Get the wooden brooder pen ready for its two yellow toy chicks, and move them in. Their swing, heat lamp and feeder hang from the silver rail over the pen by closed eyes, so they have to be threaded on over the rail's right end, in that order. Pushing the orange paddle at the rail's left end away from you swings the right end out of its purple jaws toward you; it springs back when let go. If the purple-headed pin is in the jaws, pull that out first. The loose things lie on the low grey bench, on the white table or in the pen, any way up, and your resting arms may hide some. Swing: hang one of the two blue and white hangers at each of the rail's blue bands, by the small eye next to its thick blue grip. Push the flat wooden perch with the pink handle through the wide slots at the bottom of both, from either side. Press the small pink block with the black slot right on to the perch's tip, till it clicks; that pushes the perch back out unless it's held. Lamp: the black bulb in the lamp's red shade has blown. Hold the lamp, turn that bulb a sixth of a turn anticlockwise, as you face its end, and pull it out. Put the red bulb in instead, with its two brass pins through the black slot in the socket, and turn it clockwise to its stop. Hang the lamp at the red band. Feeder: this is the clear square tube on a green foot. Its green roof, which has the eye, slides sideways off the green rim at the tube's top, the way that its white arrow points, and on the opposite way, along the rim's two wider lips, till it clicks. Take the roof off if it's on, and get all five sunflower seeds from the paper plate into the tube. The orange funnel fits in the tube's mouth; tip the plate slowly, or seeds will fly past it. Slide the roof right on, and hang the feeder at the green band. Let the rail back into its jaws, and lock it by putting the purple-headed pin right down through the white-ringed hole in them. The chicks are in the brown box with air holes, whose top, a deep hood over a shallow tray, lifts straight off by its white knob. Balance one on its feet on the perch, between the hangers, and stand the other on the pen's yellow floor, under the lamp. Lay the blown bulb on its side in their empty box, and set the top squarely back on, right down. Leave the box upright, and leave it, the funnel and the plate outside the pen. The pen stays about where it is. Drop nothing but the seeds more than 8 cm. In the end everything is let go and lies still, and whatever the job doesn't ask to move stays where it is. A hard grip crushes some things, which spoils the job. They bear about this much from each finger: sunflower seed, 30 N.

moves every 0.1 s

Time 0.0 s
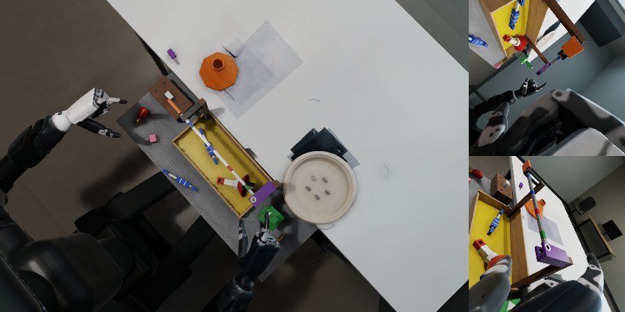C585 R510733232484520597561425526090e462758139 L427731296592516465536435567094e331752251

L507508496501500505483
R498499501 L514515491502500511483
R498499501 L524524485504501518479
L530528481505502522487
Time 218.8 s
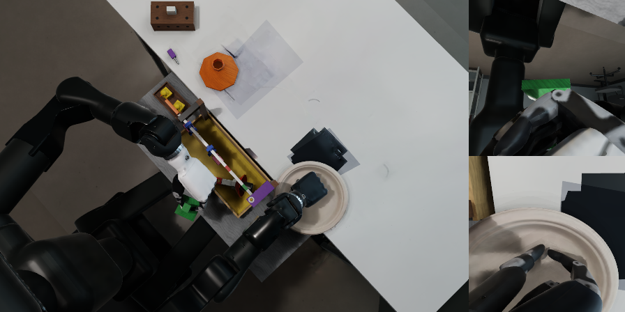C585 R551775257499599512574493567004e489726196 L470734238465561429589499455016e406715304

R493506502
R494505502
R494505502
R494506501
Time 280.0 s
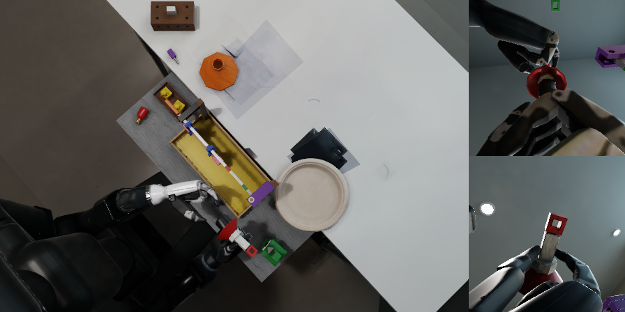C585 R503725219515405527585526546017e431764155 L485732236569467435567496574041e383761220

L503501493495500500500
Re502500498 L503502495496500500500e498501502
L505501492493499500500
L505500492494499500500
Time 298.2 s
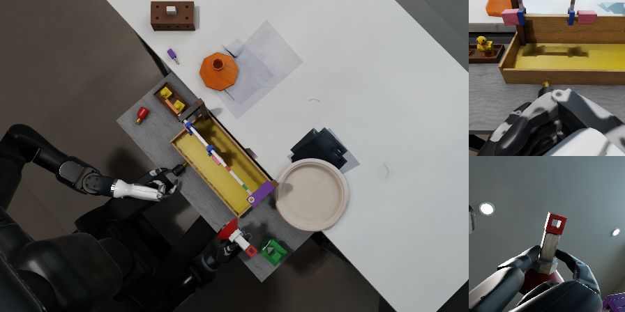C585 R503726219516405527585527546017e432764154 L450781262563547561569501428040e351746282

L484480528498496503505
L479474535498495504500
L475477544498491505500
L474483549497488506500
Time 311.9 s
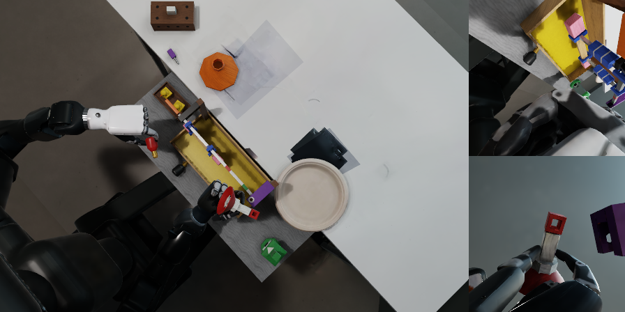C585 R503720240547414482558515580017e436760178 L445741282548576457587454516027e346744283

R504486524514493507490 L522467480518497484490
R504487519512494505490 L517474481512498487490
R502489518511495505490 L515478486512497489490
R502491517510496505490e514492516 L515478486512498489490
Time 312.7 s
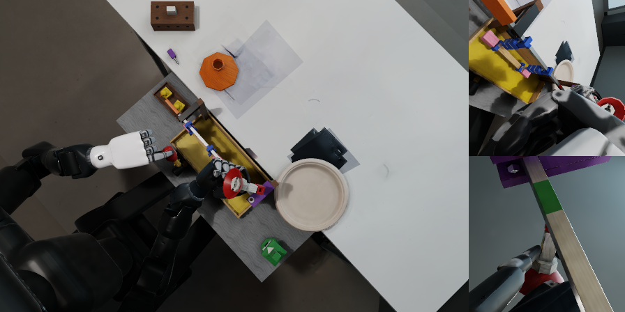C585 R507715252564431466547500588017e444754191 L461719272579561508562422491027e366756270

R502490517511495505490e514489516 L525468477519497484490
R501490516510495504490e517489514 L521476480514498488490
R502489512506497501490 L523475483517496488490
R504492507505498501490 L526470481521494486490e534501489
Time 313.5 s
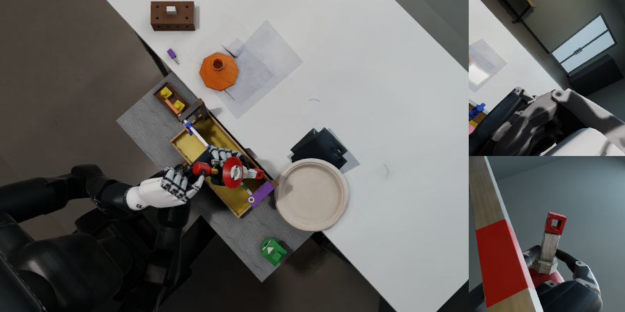C585 R507713259572441463540491591017e451750197 L483698260576520561553426459027e397757256

R504497497 L528489487511487504490e541484500
R502498498 L520490489507492502490e530484512
Re509498499 L510492494505497500490
Re509498499 L504495497
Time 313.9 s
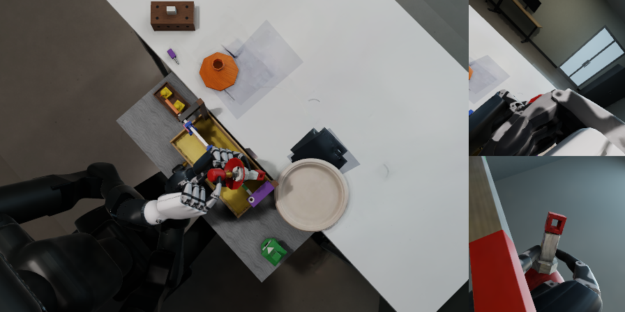C585 R507712259571441463540491591017e452749196 L489695257569517570559431458027e407753256

R502499499
hold
hold
hold
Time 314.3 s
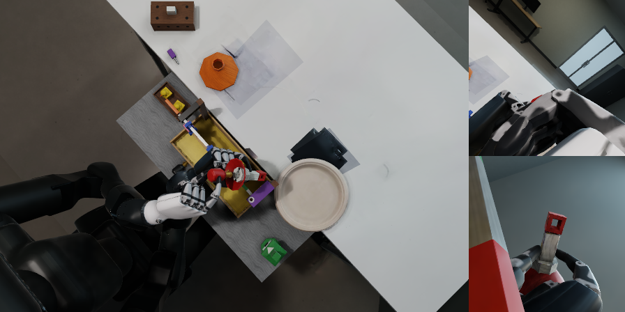C585 R508712258571440462541490591017e454749196 L489695257569516571559431458027e407753256

hold
hold
hold
L502501502498502501490
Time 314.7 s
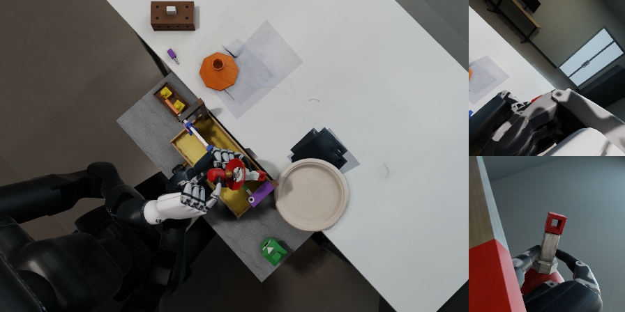C585 R508712258571441462541490591017e454749196 L490695257570517570559431458027e407753257

L505503503496504502490
L505502505497504502490e503492520
L504501504497504502490e504490524
L502498503
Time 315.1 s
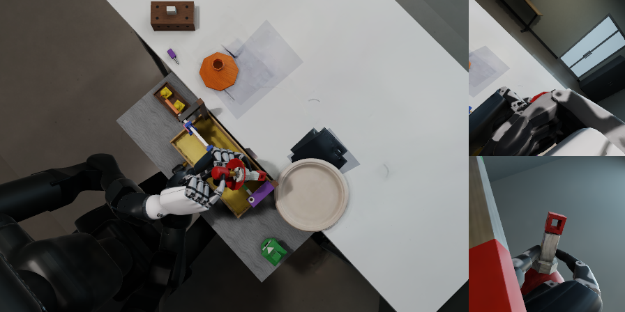C585 R508712258571441462541490591017e454749196 L492697258572523565559431459027e408751262

L500496501
L500498500
hold
hold
L503501499
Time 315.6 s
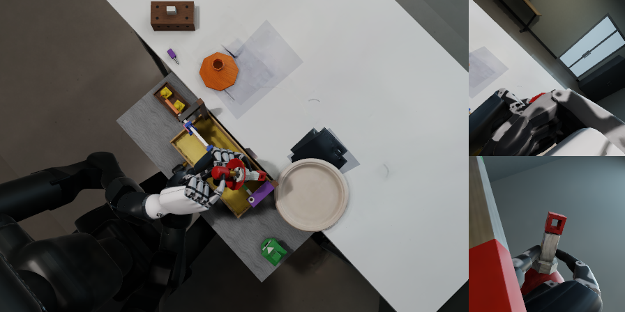C585 R508712258571441462541490591017e454749196 L492697258573523565559431458027e408750263

L506503498
L506504497
L506505497e502497506
L506505498e502496507
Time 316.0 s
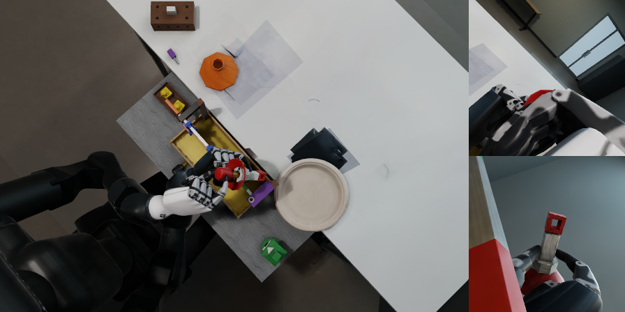C585 R508712258571441462541490591017e454749196 L494698258573523564558430459027e409750263

L507504499
L507505500
L506505499
L506505498
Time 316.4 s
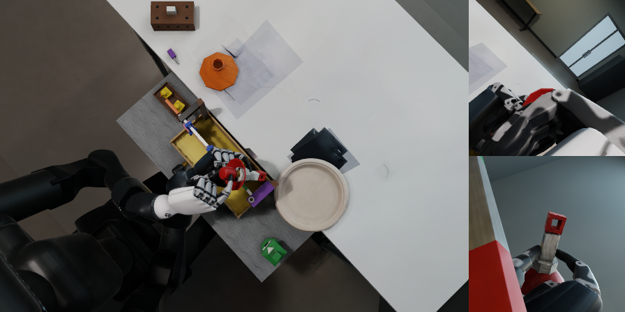C585 R508712258571441462541490591017e454749196 L496700258573523565559431459027e409749264

L507505499
L504503499e502497505
L502502499e502497505
L501499498
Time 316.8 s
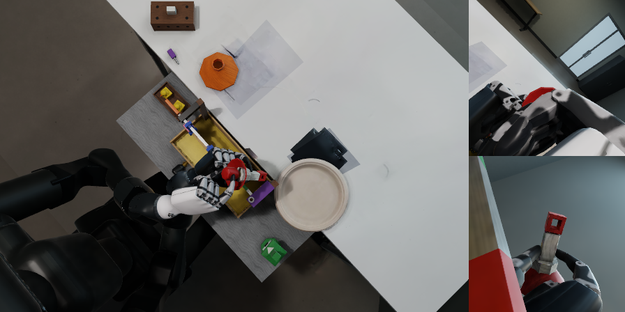C585 R508712258571441462541491591017e454749196 L497701258573523565559430459027e410749265

hold
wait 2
L502500498
L504501497
L503501497
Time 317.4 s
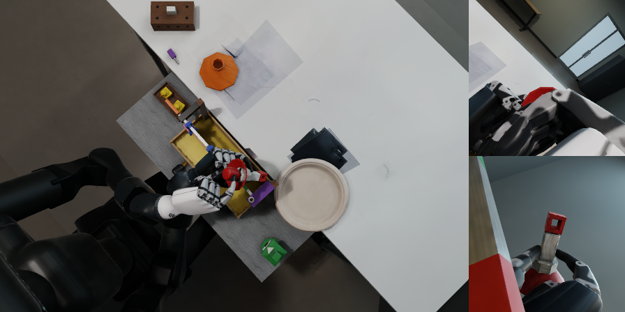C585 R508712258571441462541491591017e454749196 L497701258573523565559431459027e410749265

L502501499
L502501499
L501501499
hold
L501501499
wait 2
L501501499505505499490
L500501500510509499490
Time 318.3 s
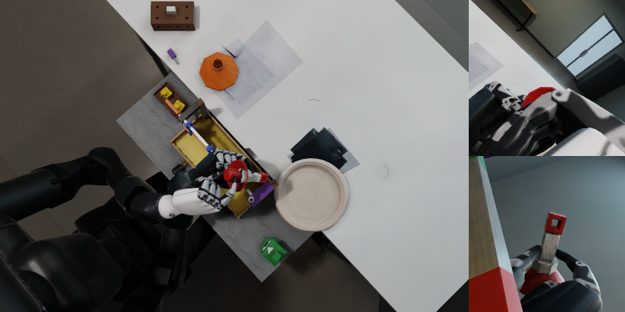C585 R509712257571441461542491590017e454749196 L498701257575519563556432453027e409748267

R498500502 L499501501513511500490
R498500502 L500502502513511501490
R498500502 L500502502514511500490
R498499502 L500501502514511500490
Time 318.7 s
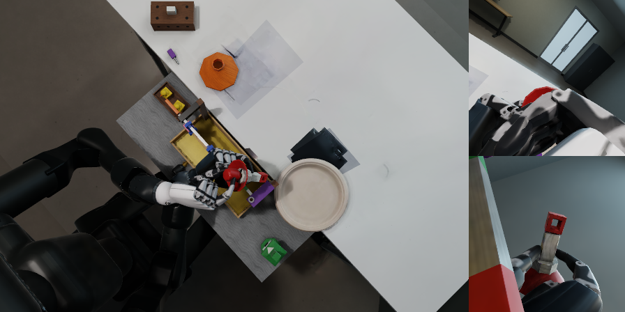C585 R509712257571441461542491590017e454749196 L498701257585508552546441434027e403744279

R499499501 L500502502512509501490
R499500501 L500501502510507501490e492494514
L500501501505503500490e495499504
L500502502
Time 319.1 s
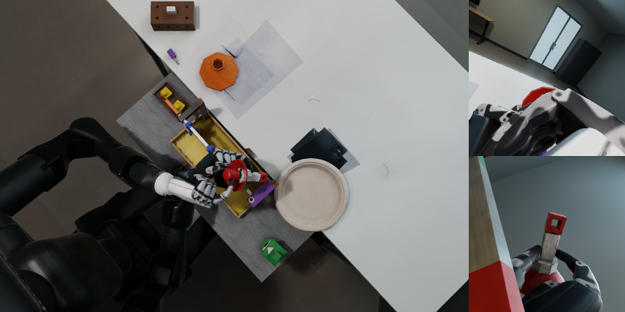C585 R509712258571441461542491590017e454749196 L498701257589503546540449424027e401742285

L500502501
L500502501
L500502501
L500502501
hold
L500501501504504501490
L500501501509508500490
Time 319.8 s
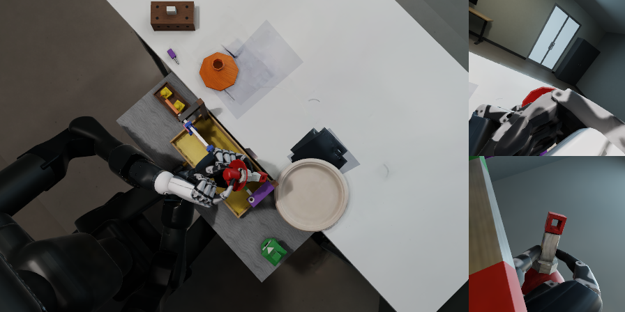C585 R509713258571441462542491591017e454749196 L498702258590502543538451422027e400741287

L500499500513511500490
L500500501513510500490
R500498500 L500498501513511499490e495488515
R499498500 L500499502513511500490e496489512
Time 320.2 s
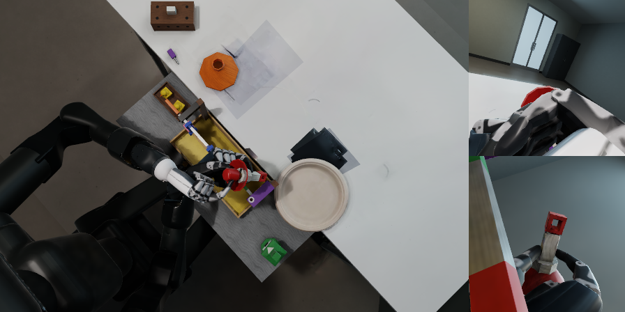C585 R508713258571441462541491591017e454749196 L497702257596495528524466409027e398734294

L500499502513510500490
L500499502513511500490
L500499502513511500490
L501499502514510499490e503485510
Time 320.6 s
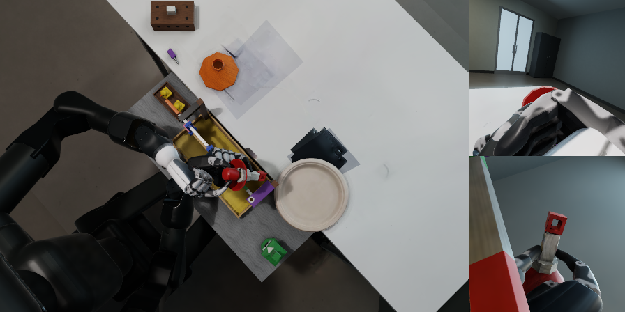C585 R508713258571441462541491591017e454749196 L497702258599491511509483402027e398728300

L501499501513510499490e505488507
L501499501512511500490
L501499501513511500490
L501498501514510500490
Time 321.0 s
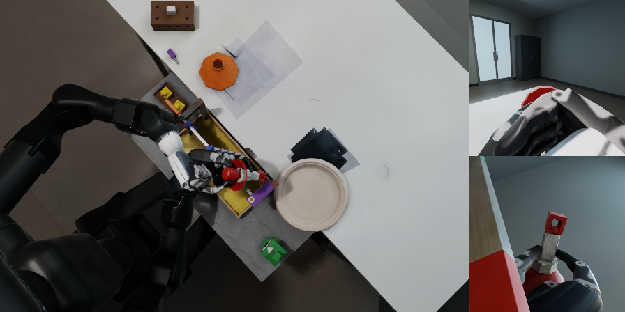C585 R508712258571441462541491591017e454749196 L497702258599490494494499400027e400722303

L501498501511508500490e509489503
L500498501509507499490e508493500
R502501499 L501500501505503500490
R502502499 L501501500503501500490
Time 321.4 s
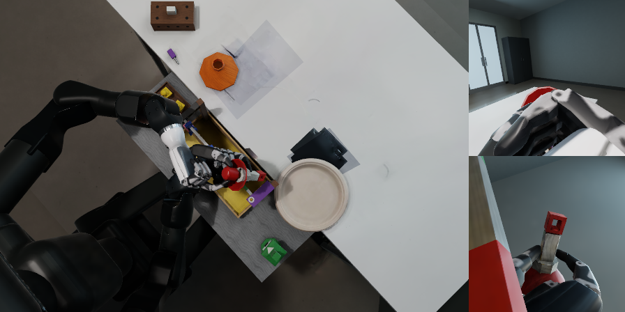C585 R508712258571441462541490591017e454749196 L497701258598490485486508401027e402719303

R502502500
R502502500
R501501499
R501501499
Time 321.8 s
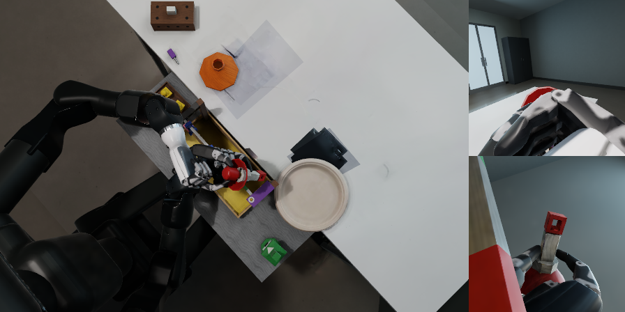C585 R508712258571441462541491591017e454749196 L497701258598490485486508401027e403719303

hold
hold
hold
L497498501
L495496501
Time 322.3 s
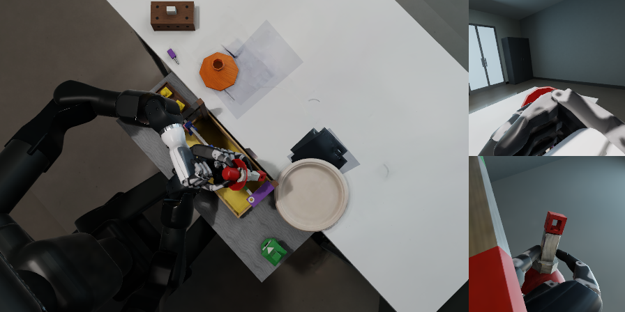C585 R508712258571441462541491591017e454749196 L497701258598491485486509401027e403719303

L496496500
L497497501
L498498501
L498498501
L498498500
L498498500
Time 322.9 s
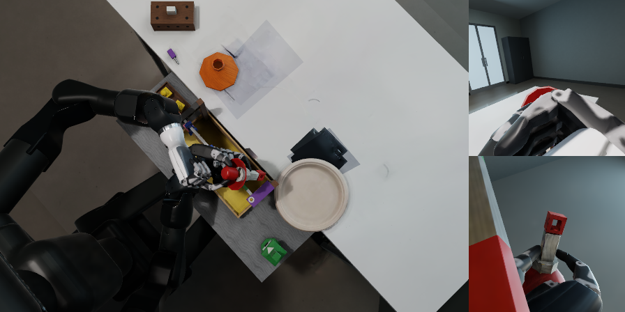C585 R507712258571441462540490591017e454749196 L496701258598491485486510401027e402719304

L499498500
L499498500
hold
R500501500 L500499500
L501500500
R499500500 L501501499500499500514
R498500500 L501501498500500500509
Re506498500 L500500498499500500513
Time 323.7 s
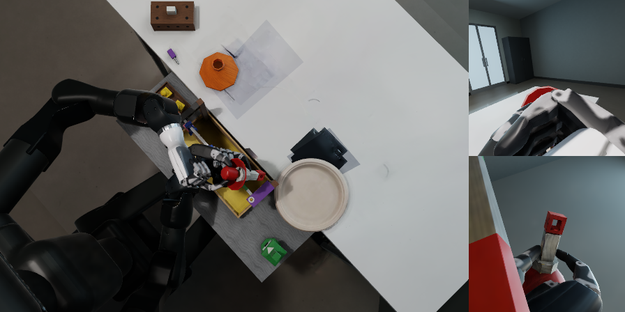C585 R507712258571441462540491591017e454749196 L496701258599491485486510401029e402718304

Re507498500 L501500499499500500510
R501498499 L501500499500500500507
R502498499
R500498499
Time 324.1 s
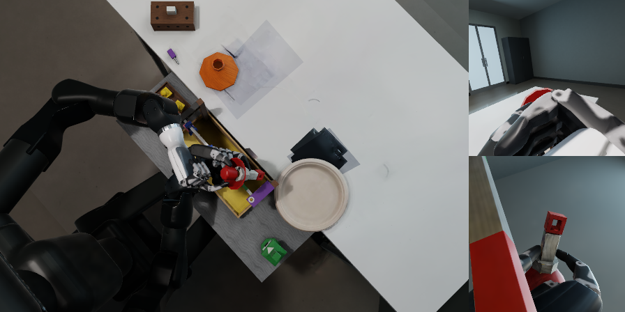C585 R507712259571441463540491591017e455749196 L496701258598491485486510401033e402718304

hold
L500500500500500500512
L500500500500500500512
L500500500500500500507
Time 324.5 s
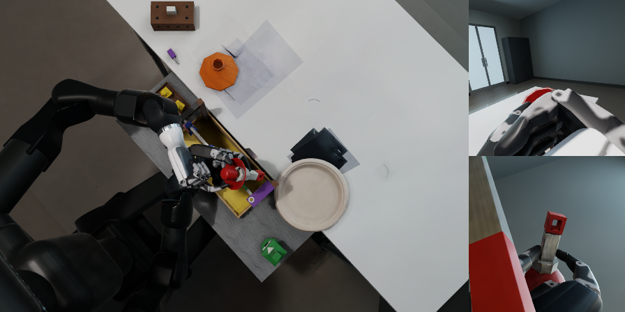C585 R507712258571441462541491591017e455749196 L496701258598491485486510401041e401718304

hold
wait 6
L489501503
L478501505
L475503507
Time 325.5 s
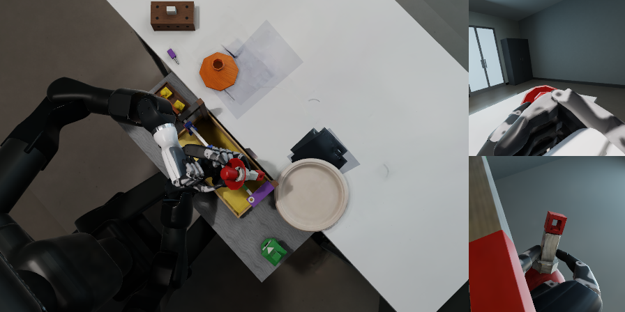C585 R507712258571441462541491591017e455749196 L491701258598490484485511402041e398719305

L479503507
L488503504
L496502502
hold
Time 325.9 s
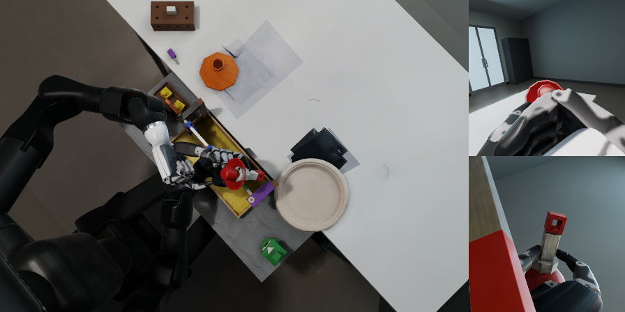C585 R507712258571441462541491591017e455749195 L487701259598490485486511402041e393720307

hold
hold
R502495491496501498490 L494504507492497500492
R503490483493502496490 L488508514485495500492
R506485467487504493490 L479518522477492501485
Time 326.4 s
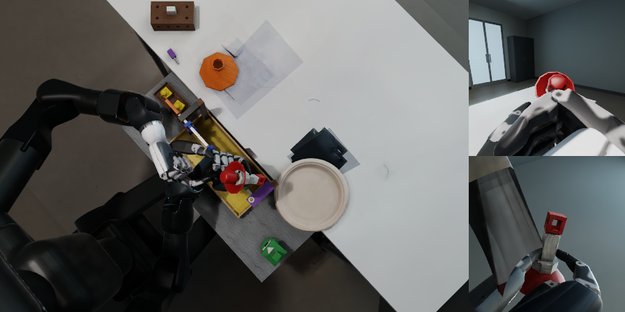C585 R507708255568436465542495591017e457751190 L484702263599489491490497401035e388725304

R509482456483505492490 L474523528472490501487
R512486446479507487490 L472527529469489502484e457552464
R512491445475508482490e513517431 L472527529469489502489e460552456
R509507456473508479490e511512431 L471529529465489502485
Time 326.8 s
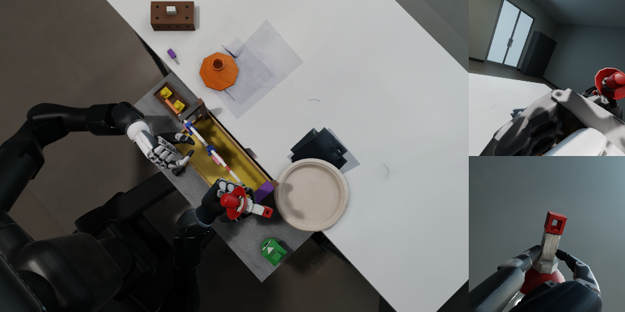C585 R509700237550415481551511586017e464756170 L474710275599490510505456410008e374741293

R504520467473506477490 L470533530464489502489
R502528478472505476490 L471535532464490502500
R504528479472506475490e511496444 L473537532464491503500e474529449
R505527481474506476490e504496452 L478535528469493503500e482526450
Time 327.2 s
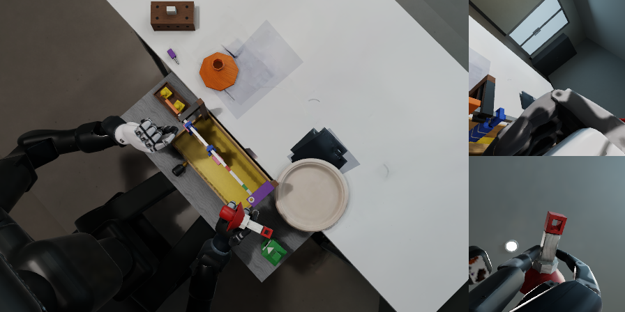C585 R509706229517402510562519576017e470756148 L464722288597502524516420443000e362752278

R504527482476506480490 L481532523472494502500
R502526483476505480490 L485527520476495502500
R503523481476505478490e505488459 L488523518479495502500
R502523481474505476490e503487460 L486526522476495502500e493509473
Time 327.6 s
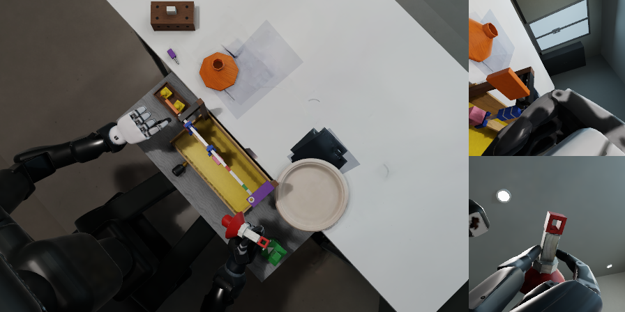C585 R509714223488409539574518565017e473752133 L458731296595513528520406474000e358757267

R501525480474506477490 L483530525471495502500e492508471
R500526480474506477490 L489526524477495502500
R501523479474506475490 L498517519486496502500
R501523479474506475490 L504507512493498500500
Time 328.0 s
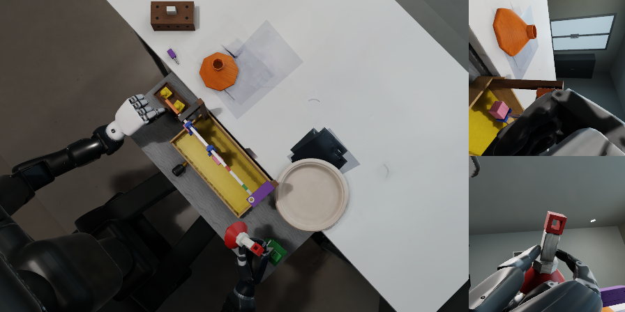C585 R507723217465436568583512554017e476744119 L455740305593524528524403502000e356759260

R502523479474506475490e504474464 L506500507
R499530490476508475490e496487478 L505498504
R495539501478509476490 L504498503
R491543517485509482490 L504499503
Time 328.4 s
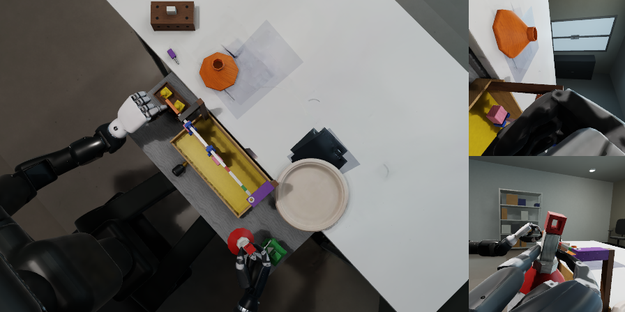C585 R506736215458476587590495543017e476740112 L456740307593524528524403504000e358759261

R491542527492510485490 L504498503
R490537531497509489490e477534532 L505499503
R491530530499508492490e476532533 L505499503
R494520523500506495490 L505498503
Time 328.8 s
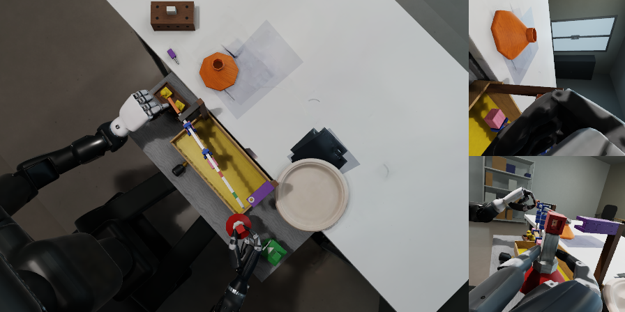C585 R503750225464491593592482534017e469748120 L457740308593524528524403503000e359759262

R495513516501504498490 L504498503
R498506508 L503498502
R501501503 L502498501
L502499501
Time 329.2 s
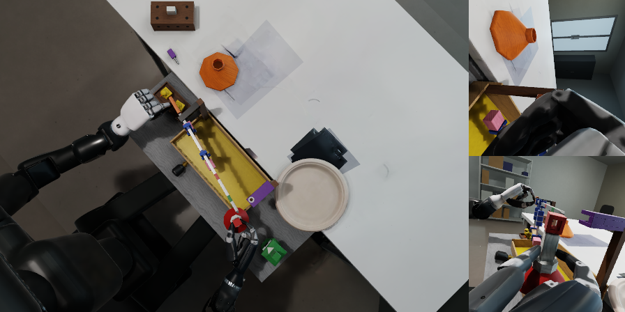C585 R501752228465490593593481532017e467751124 L458740308593524528524403503000e360759263

R502500500 L502499501
R502500500 L502498501
R502501500 L501499500
hold
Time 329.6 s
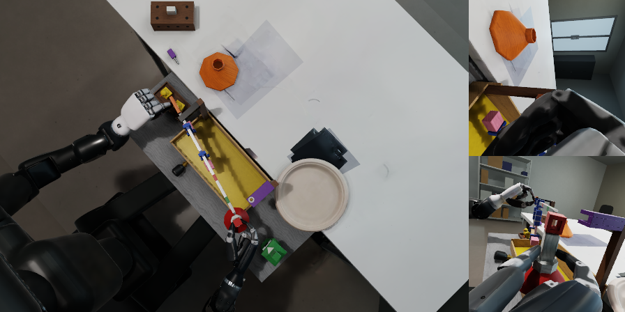C585 R502752228466490594593481532017e467751124 L458740308593523528523403504000e360759263

hold
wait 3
R497496504
R493491509501499500490
R493493508
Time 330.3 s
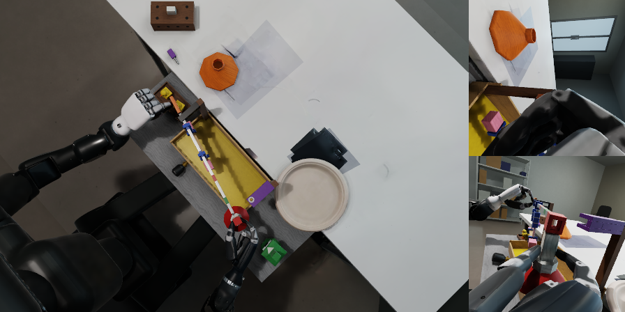C585 R501751229466490594593480531017e467752125 L458740308593523528523403504000e361759263

R496496504
hold
hold
hold
hold
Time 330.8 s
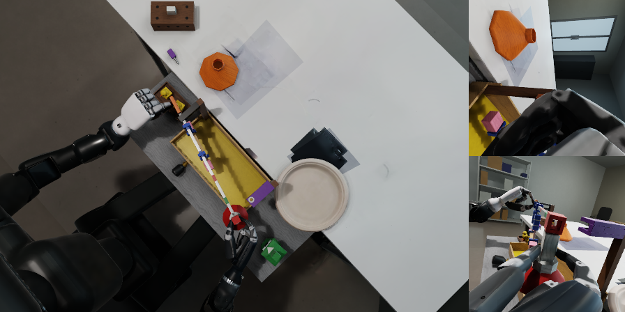C585 R501750230466489593593480531017e467752125 L458740308593523528523403504000e361759263

hold
hold
hold
R499500503
R497500506
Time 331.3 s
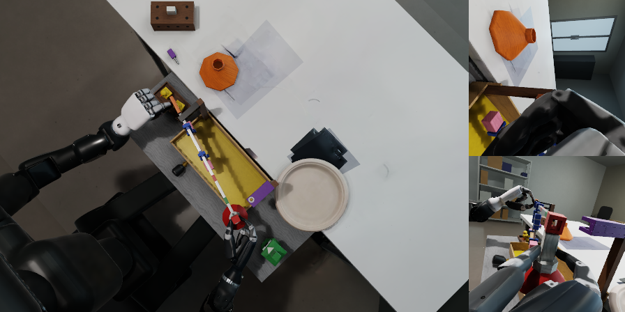C585 R500750230466490594593480532017e467752126 L458740308593523528523403504000e361759263

R496500508
R496499508
R496499508
R496499508
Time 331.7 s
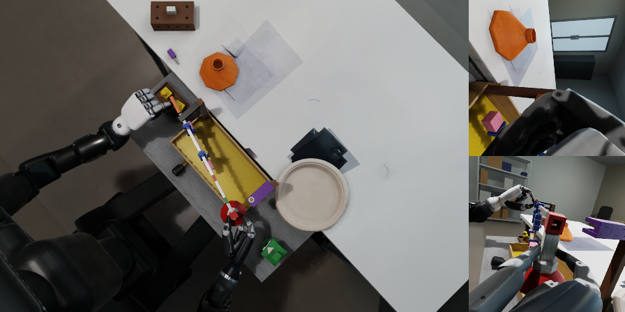C585 R499750233466490594593480532017e467753128 L458740308593523528523403504000e361759263

R496500509
R496500509
R495500510
R494500511e493506511
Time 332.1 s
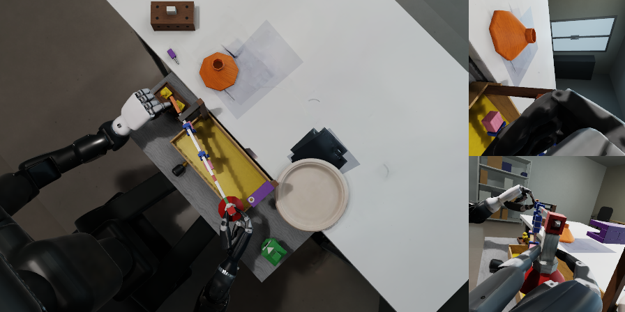C585 R497750236466490594593479531017e466754131 L458740308593523528523403504000e361759263

R493501513e493507513
R492502515
R495501510
R498500505
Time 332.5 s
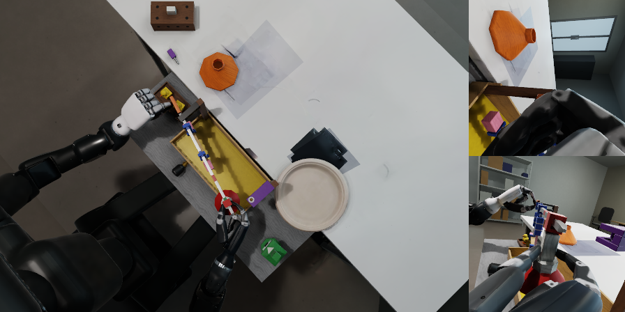C585 R495750240465489593593480532017e465756134 L458740308593523528523403504000e361759263

hold
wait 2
R498502504
R495502507
R492502513
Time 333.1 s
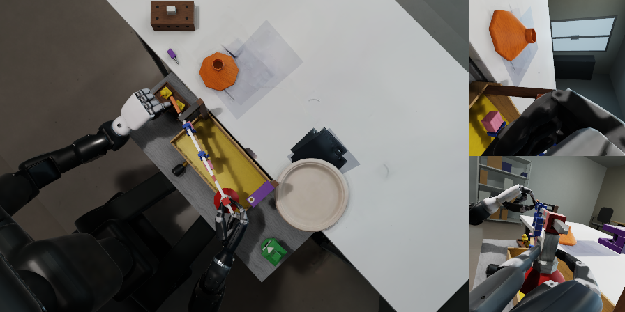C585 R494750242466489593593479531017e464757136 L458740308593523528523403504000e361759263

R490502517
R488502520
R487502522
R487502523
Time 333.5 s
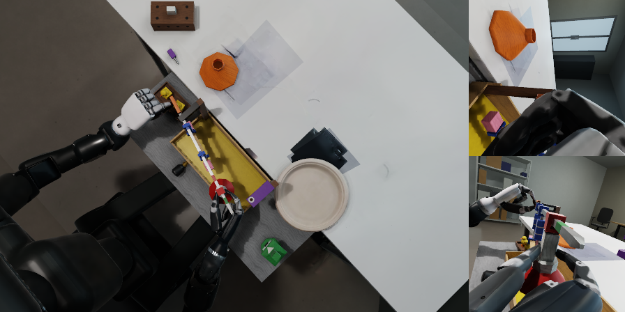C585 R490750249466489593593479531017e463758142 L458740308593523528523403504000e361759263

R486502524
R489502520
R491502516
R495502508
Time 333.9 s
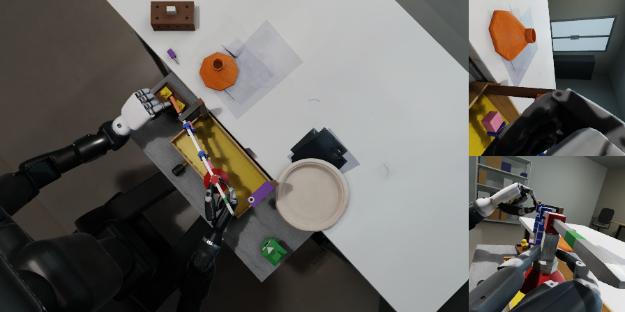C585 R487750256466489593593479531017e461759148 L458740308593523528523403504000e361759263

R497502503
R499502501
R499502501
R499502500
R499502500
R499502500
R499502500
R499502500
hold
R500501500499500500514
R500501500499500500505
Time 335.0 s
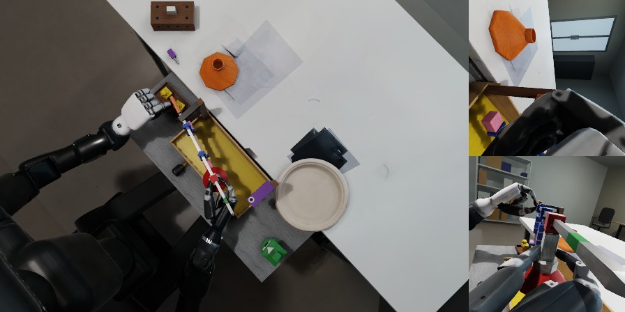C585 R486750257466489593593480531017e461760149 L458740308593523528523403504000e361759263

hold
hold
hold
hold
R500500500500500500519
